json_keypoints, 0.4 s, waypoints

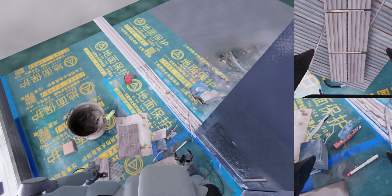R 288 -206 222, 78 14 -61, 16 -99 -2, 101. L 104 438 113, 0 1 -100, 17 -99 -1, 100. Camera 57 42 1520, 48 2 -88, 0 -100 -2
{"right": {"points": [194.5, -223.0, 294.5, 278.3, -146.1, 222.7, 298.2, -265.8, 220.3]}, "left": {"points": [104.2, 436.7, 232.6, 114.5, 378.2, 112.2, 94.1, 496.8, 113.0]}}

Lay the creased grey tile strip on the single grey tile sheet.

{"done": true}
